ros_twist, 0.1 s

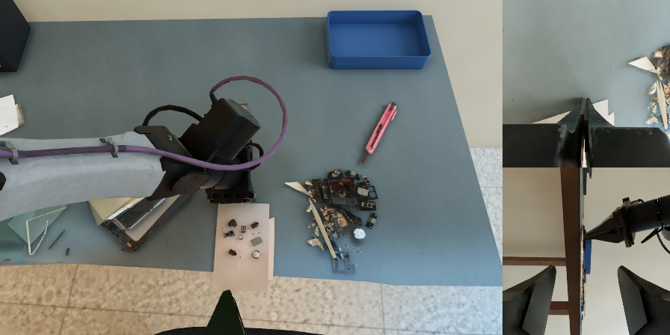R 86 72 8, 94 33 0, -1 2 100, 68. L 268 35 17, 35 -39 -85, -14 -92 37, 0. Camera -17 21 674, 46 2 -89, 0 -100 -2

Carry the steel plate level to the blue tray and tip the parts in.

right_twist: {linear: {x: 0.028, y: -0.006, z: 0.000}, angular: {x: 0.01, y: 0.00, z: -0.06}}
right_gripper: {position: 0.068}
left_twist: {linear: {x: 0.047, y: -0.017, z: 0.104}, angular: {x: -0.12, y: -0.12, z: 0.01}}
left_gripper: {position: 0.000}
